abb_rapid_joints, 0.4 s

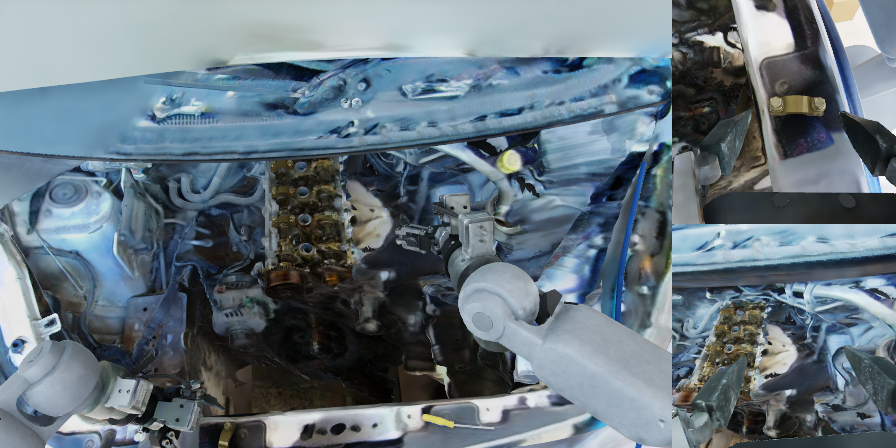R joints -80 -28 65 123 142 -22 43, 546 -219 1116, 81 12 -58, 14 -99 -1, 88. L joints 72 10 -49 -130 -49 18 72, 235 164 960, -13 -54 -83, -97 25 -1, 78. Camera 49 -42 1960, 50 -2 -87, -7 -100 -1
T_ROB_R: MoveAbsJ [-79.5,-28.0,64.9,123.4,142.1,-21.9,43.1], vmax, fine, tool0;
T_ROB_R: g_MoveTo 88.2;
T_ROB_L: MoveAbsJ [72.5,9.8,-48.8,-130.1,-49.5,18.4,71.5], vmax, fine, tool0;
T_ROB_L: g_MoveTo 77.8;

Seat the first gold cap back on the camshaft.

T_ROB_L: MoveAbsJ [75.8,13.1,-47.2,-131.9,-50.8,16.4,65.6], vmax, fine, tool0;
T_ROB_L: g_MoveTo 37.5;
